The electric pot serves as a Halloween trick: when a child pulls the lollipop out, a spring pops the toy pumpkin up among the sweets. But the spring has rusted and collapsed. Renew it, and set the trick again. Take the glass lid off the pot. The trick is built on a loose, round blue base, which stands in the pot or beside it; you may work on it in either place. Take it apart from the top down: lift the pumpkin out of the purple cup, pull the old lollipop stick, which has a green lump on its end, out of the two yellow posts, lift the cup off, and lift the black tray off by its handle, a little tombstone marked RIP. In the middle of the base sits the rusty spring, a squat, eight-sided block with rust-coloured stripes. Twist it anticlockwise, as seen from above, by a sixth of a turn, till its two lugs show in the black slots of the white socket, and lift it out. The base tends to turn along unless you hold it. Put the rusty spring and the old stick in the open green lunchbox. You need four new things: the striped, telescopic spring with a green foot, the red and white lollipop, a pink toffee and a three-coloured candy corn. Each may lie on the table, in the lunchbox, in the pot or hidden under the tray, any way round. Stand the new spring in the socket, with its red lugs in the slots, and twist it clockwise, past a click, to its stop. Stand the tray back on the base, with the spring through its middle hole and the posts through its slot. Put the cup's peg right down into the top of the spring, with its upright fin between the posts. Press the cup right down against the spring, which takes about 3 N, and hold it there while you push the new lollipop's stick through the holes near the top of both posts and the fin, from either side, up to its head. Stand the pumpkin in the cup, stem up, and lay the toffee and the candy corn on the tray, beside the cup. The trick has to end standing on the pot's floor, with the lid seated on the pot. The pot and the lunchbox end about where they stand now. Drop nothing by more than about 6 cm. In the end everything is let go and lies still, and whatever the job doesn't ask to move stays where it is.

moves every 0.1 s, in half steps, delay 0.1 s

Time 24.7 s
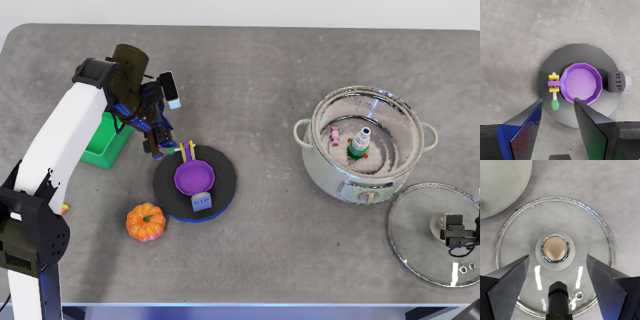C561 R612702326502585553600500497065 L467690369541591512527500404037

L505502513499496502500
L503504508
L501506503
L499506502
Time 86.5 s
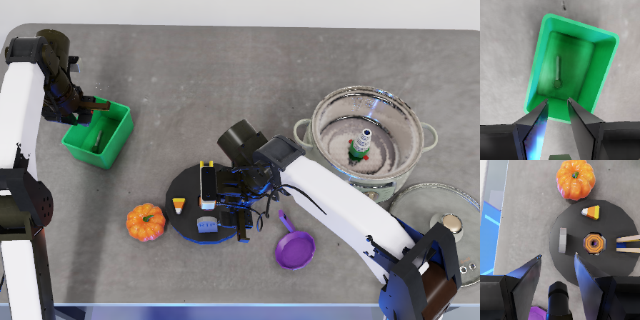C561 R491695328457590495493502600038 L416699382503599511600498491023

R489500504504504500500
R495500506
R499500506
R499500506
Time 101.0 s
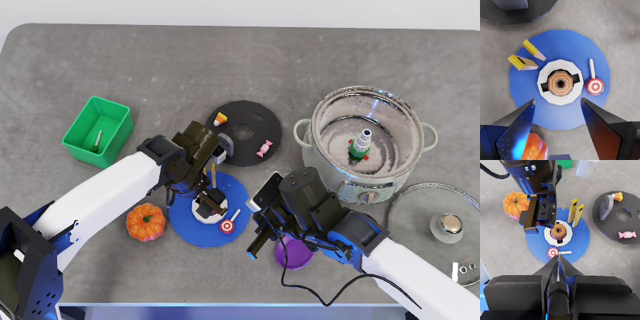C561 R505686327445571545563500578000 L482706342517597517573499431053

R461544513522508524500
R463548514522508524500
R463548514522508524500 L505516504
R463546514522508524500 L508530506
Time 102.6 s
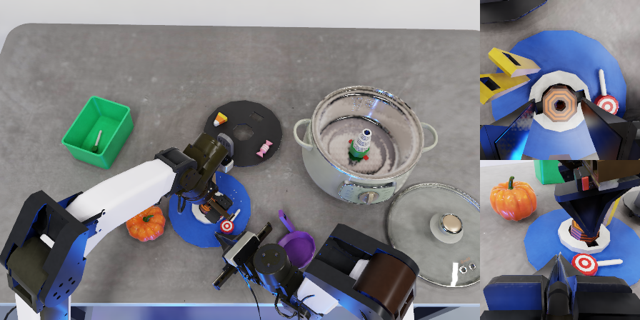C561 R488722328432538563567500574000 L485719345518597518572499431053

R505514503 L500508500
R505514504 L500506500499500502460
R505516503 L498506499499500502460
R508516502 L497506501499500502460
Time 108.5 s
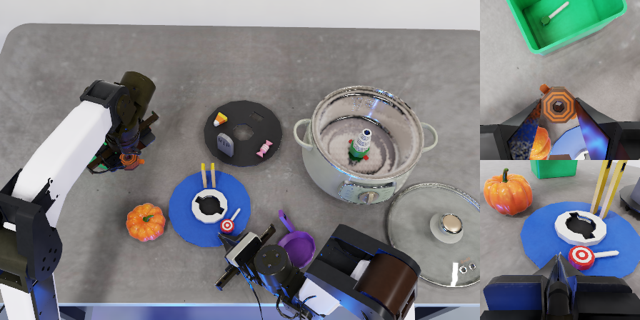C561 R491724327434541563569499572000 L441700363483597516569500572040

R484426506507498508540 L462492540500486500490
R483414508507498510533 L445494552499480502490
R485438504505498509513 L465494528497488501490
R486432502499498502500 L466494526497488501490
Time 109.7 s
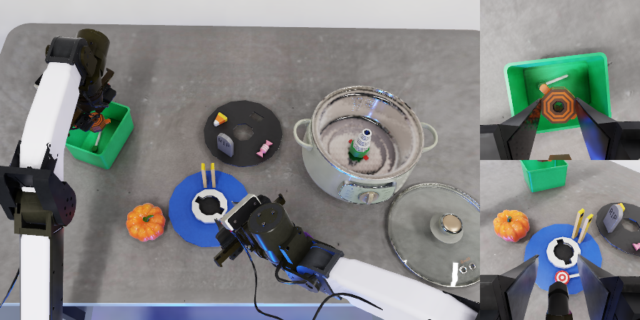C561 R495694330445559559573499569044 L420701387480597514544496590040

R546450535489498495500 L482534516
R543456535495496497500 L487530514499500502490
R545464536496496498500 L495528506495500502490
R548468540496496498500 L500530500491502500490
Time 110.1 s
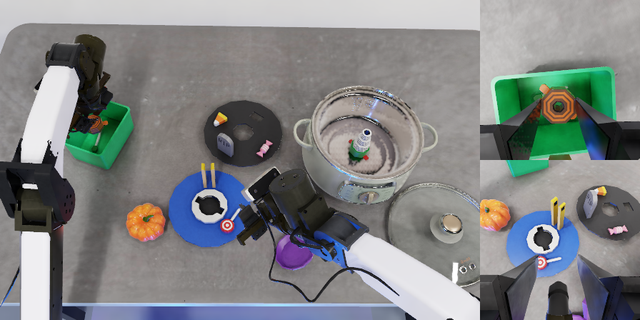C561 R508692336453571553575500566044 L417708390479597514542496591040

R546468543498496499500 L500526496493502501490
R545470545499496497500 L500524496
R545468545499496497500 L498522499
R547468546499496497500 L499516502
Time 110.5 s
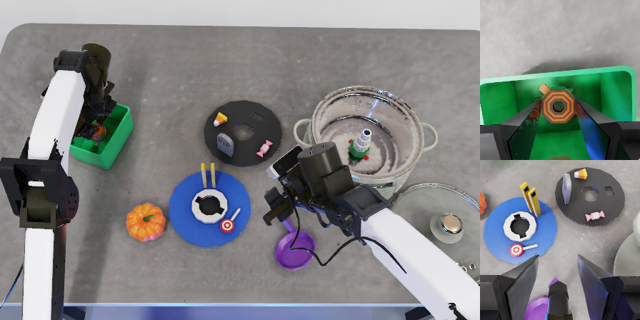C561 R521691342460579547576501565044 L417716389479597509542501591040

R549470547499494497500 L500512504
R548472549500494496500 L500514504
R548472549500496496500 L501510503
R550472550500496496500 L500512504
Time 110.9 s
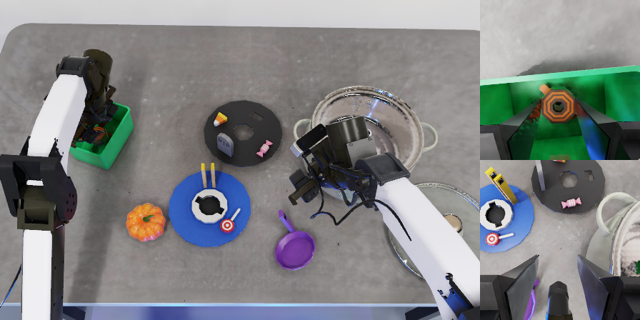C561 R533691349466585540577501563044 L417718389479597510542500591040

R552474550499496497500 L500514504
R551476552499496497500 L500514504
R551476552500496496500 L500514504
R551476552500494496500 L500514504
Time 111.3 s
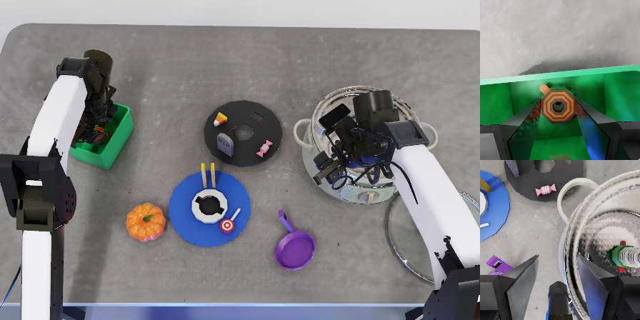C561 R546691356472590533579502562044 L417718389479597510543500590040

R551476552501496494500 L500514504500500500514
R553478551499496493500 L500514504500500500508
R555480552499498493500 L501514503498500499505
R559482554497498492500
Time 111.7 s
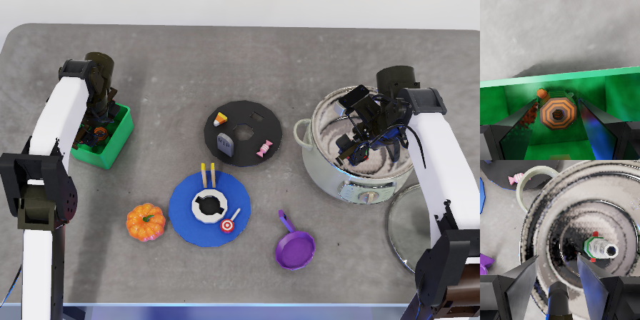C561 R558690363478594525579502561044 L417721389479597510543500590048

R559482554497498492500 L499494497
R558484551497498492500 L499496497
R531484537503496495500
R507486523509496500500 L504480497
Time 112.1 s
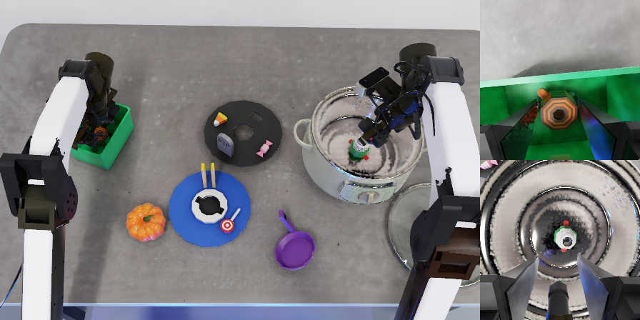C561 R571690370485597517580502560044 L417721389479597510543500591047

R491482520513496501500 L509464495
R491480524514496502500 L511458494
R490478526514496502500 L512466492
R491478524514496502500 L511476492
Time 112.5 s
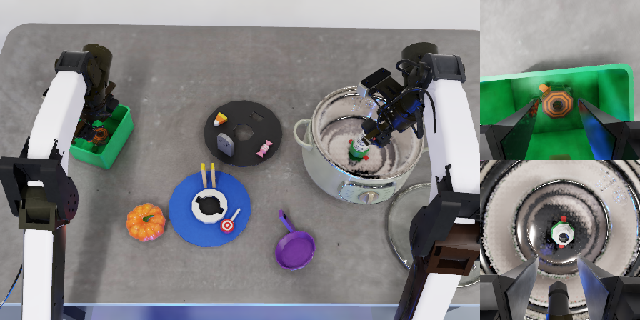C561 R572690370486598516580502561044 L418714389479597511543500590047

R492486518512498503500 L505490494
R495490511507498503500 L504490495500500500500
R497494507 L504488497
R498498504 L503484499504500500500
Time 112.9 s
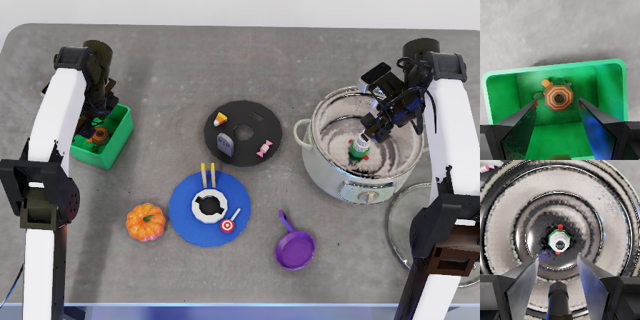C561 R571688373484597520579500562044 L419711388479597510543500590047

L502480501
L503478504506500501500
L504480502
L504484502
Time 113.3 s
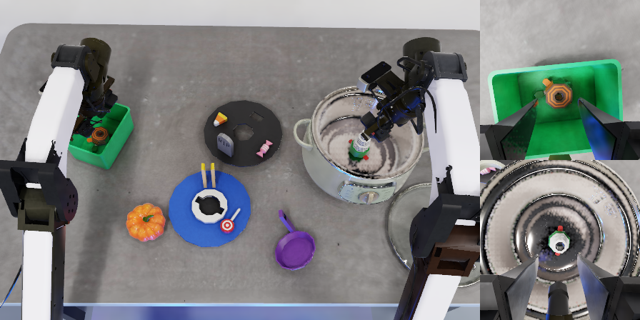C561 R571688373484596521579500562044 L419709388479597512543499590047

L502490501
L503496499
hold
hold
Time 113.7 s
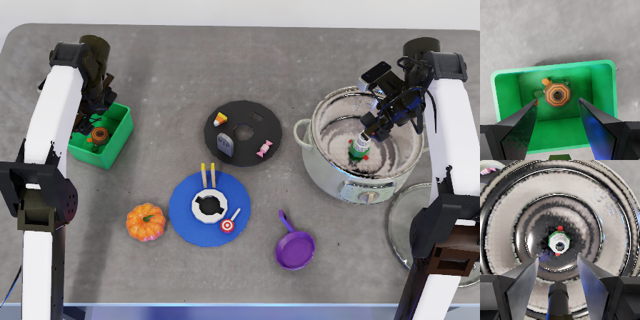C561 R571688373484596521579500562044 L419707388479597513543498590047

R496524503499508502500
R496542505500514504500
R496532505501512503500
R494518508504510502500
R494518508504506502500
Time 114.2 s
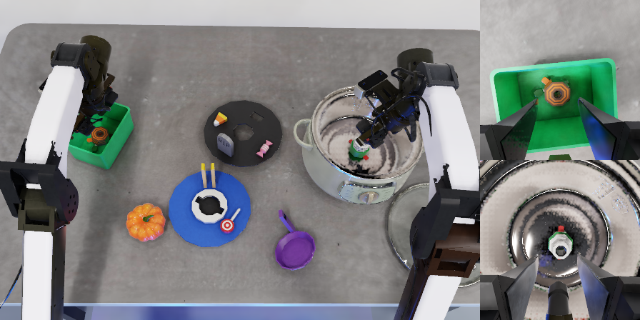C561 R570695373483596520582502558044 L419707388479597512543498590047

R494520508502506501500
R497510505
R496510505
R496514503
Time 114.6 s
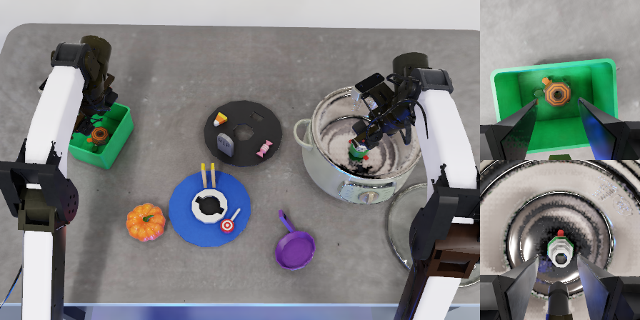C561 R569698374483596522583502556044 L419707388479597512543498590047

R496516503
R496516503
R498512504
R498512504
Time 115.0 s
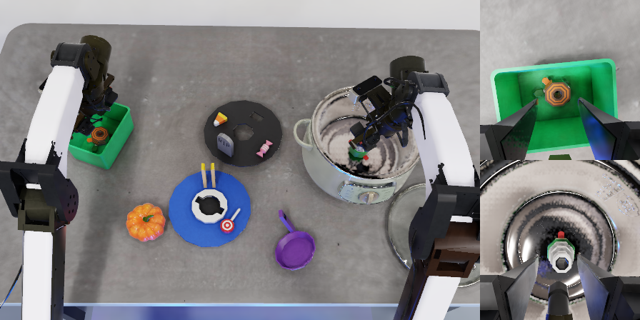C561 R569701375483596522583502556044 L419707388479597513543498590047

R498512504
R499508502
hold
R500502500500500500460
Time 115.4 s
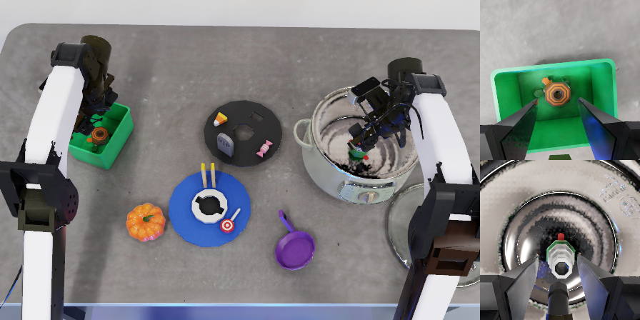C561 R569702375483596522583502556044 L419707388479597513543498590047

R500502500500500500460
R500502500500502500471
R500502500498502499475
R500500500498500499475
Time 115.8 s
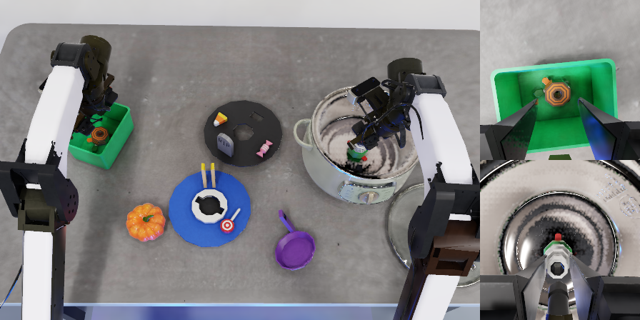C561 R569702375483596522583502555026 L419707388479597513543498590047

R499502497498500499475
hold
hold
hold
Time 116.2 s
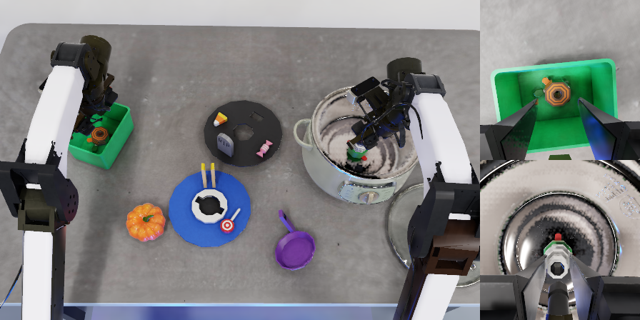C561 R568703375483596522583502555026 L419707388479597513543498590047

hold
R501478498 L519488482506508507460
R501456498 L538476465509518513460
R500460500 L541470479515518511468
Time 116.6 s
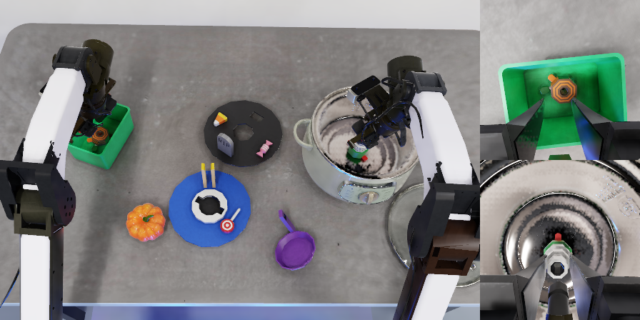C561 R568700375483596522583502555026 L421706384476596512545500589022

R500462500 L540472481516520512488
R500458500 L537478469512522517500
R500460500 L536476475511520514500
R495458496 L542476476514520513500
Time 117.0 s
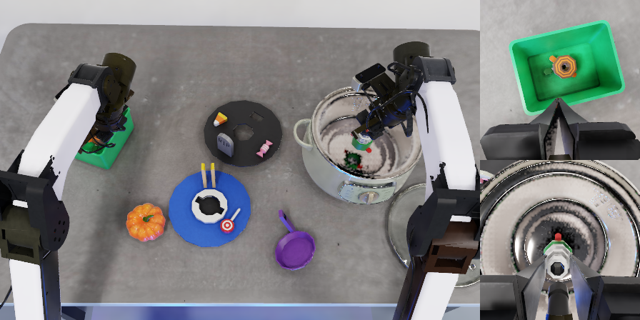C561 R568692375483596522583502555026 L429701378470593523557498582000

R491452496 L540480466514522518500
R491460496 L537482473511520514500
R471468487500496500490 L540486475515518511500
R451470482500492500490 L539492468515518511500
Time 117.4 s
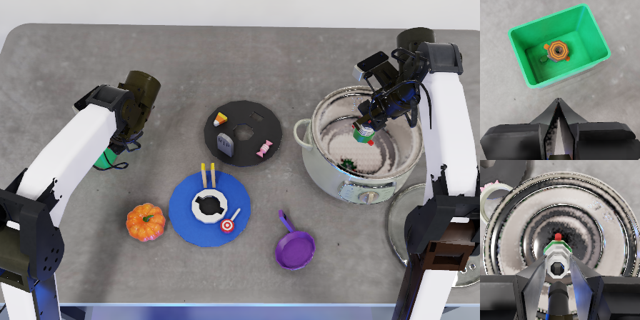C561 R567684374483596521583502556026 L437698371466588534568498574000

R442462482502490501490 L548488467515520511500
R440460481504490502490 L547490471515520509500
R440466477503490499490 L544494467516520512500
R434468476503490499490 L545494466516520512500
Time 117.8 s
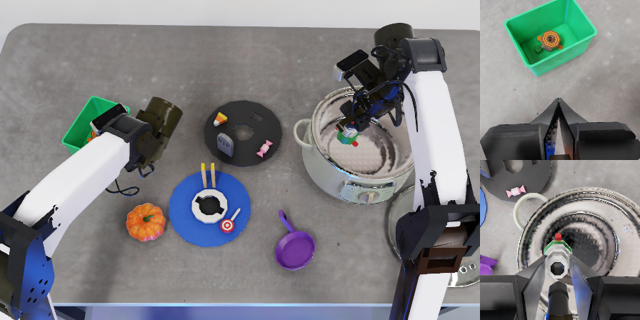C561 R555679370482596520579502562026 L445697363465582545577498564000

R460478486 L530494483512512508500
R460484486502496501490 L527494484513512506500
R450486484503494499490 L534496474515516507500
R430482476502490501490 L549494466516520508500
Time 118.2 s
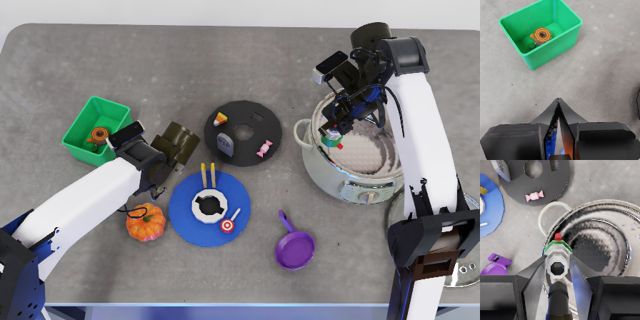C561 R546676367482597519576502565026 L452697357465576554583499556000

R428486475502490501490 L549494466517520506500
R431492477502492501490 L547496465519518507500
R431494477504492500490 L547496465519518507500
R459492490504496500490 L529496480514512504500
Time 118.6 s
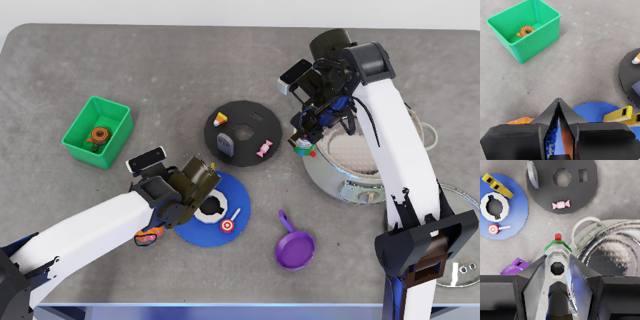C561 R531675361480597516570502571026 L461697348469569566590499543000

R458490491506496501490 L528500482512512503500
R449492487504494500490 L535506477515514505500
R428494480504490502490 L546512466517520506500
R454496490504494502490 L529504480513512501500
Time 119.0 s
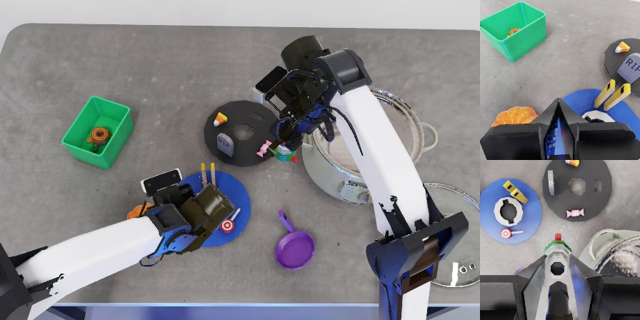C561 R521674357480597517566501575026 L467699343474562574594499534000

R460506490502496501490 L527506484513512500500
R448510489502494501490 L532516478517516501500
R429514482502490501490 L542524471519520502500
R432526484504490502490 L543524474519520502500
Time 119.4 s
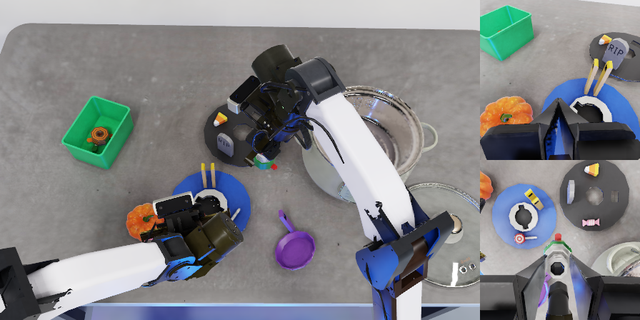C561 R511675353479597515562501578026 L473702337480555581597499524000

R440536487504492502490 L543526474519518502500
R442540491505492503490 L543528474520520500500
R443542494505490503490 L537526477518518499500
R447548495505490503490 L533522482516516499500
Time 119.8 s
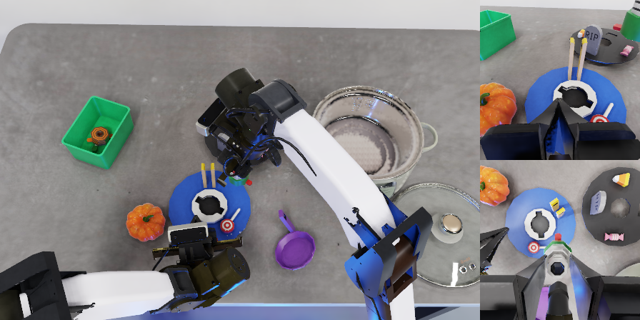C561 R499684348479597513556501583026 L480709331490545589599500511000

R449552496505490503490 L530522483515514500500
R467532500505494503490 L519512491509508500500
R469532501505494503490 L515516496505504498500
R462540500505492503490 L511528496
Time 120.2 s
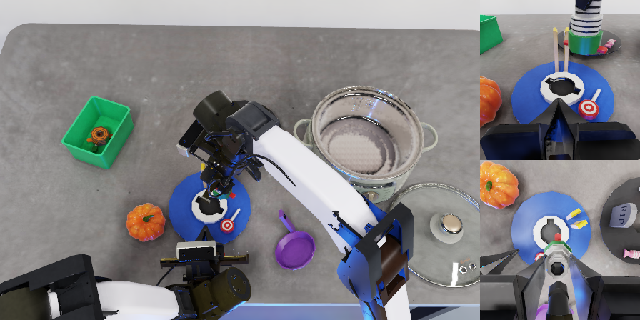C561 R491693346478597512551501586026 L484713328497539592600500504000

R459546498504492502490 L510534493
R467544500504494502490 L507530499
R480538504 L504528502
R488532508 L504526502
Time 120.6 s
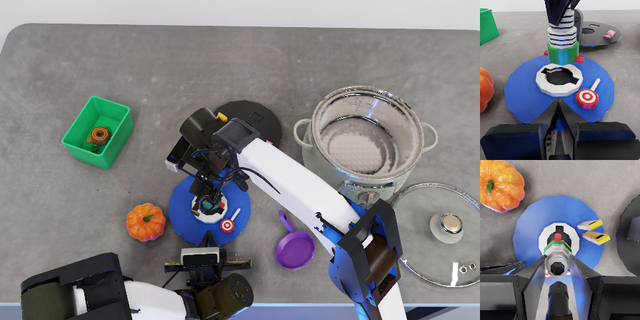C561 R486702344478597511546500589026 L485719327497538592600501503000

R489518508 L502514501
R491514509 L502508501
R494514508 L502508501
R497516507 L501508503
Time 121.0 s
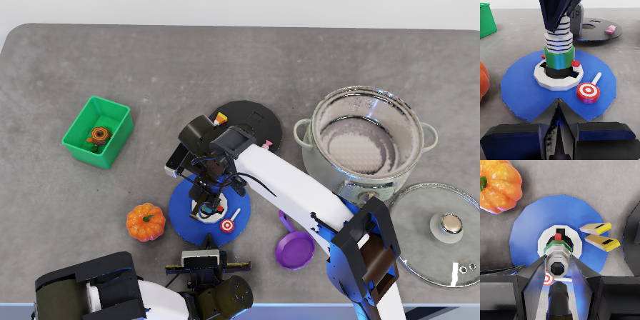C561 R485706344478597511546500589026 L485722327497538593600500503000

R496514509 L501506503
R494512508 L502506501
R496506509 L499512502
R496500509 L499516502
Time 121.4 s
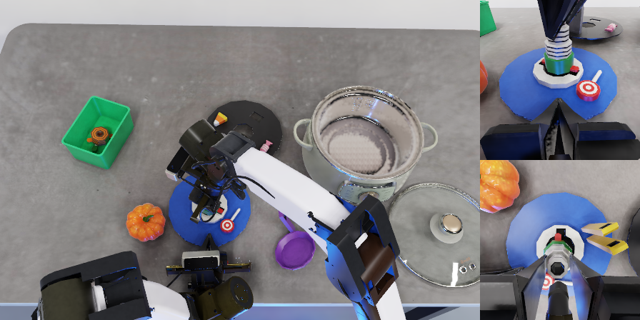C561 R485709344478597511546500589026 L485723327497538593600500503000

R497498507 L501510503
R497498507 L502508501
R497498507 L503510499
R497498507 L503510499
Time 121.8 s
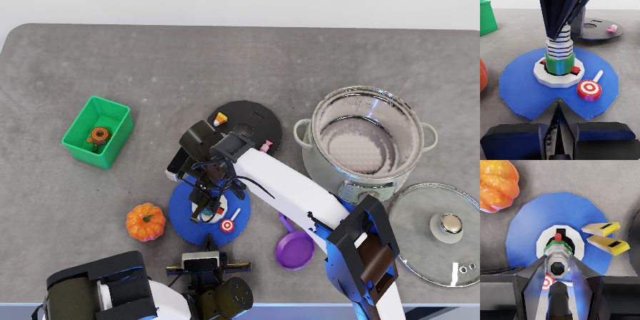C561 R485710344478597512546500589026 L485723328496536593600499504000

R497498505 L503510499
R498498504 L501510498
L503508499
L500508500
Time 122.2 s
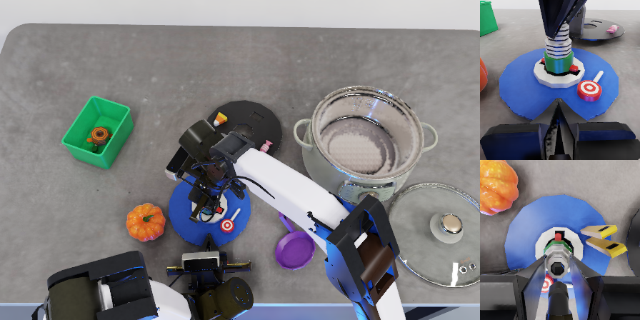C561 R484709344477597513546499589026 L485723328496536593600499504000

L501508498
L501508498
R503504504499502502490 L501506498
R505510504499504506490 L501506498
R504514502 L501508498
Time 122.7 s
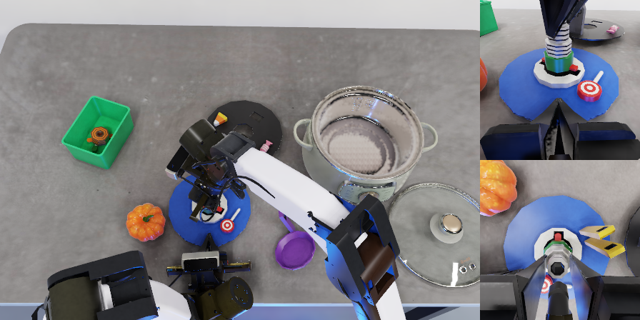C561 R485710345477596513547500588026 L485723328496536593600499504000

R498510499 L501506498
R501512498 L501506498
R500506500 L501506498
L501506498
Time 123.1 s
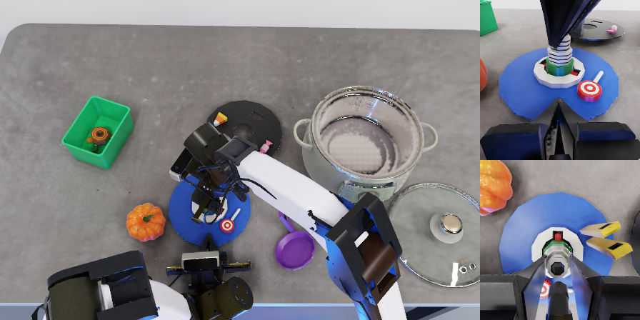C561 R485713345475596513548501588026 L485723328496536593600499504000

L501506498
L501506498
L501506498
L501506498
L501506498
L501506498
L501506498
R501504498 L501506498
R501508498 L501506498
R501506498498514499490 L501506498
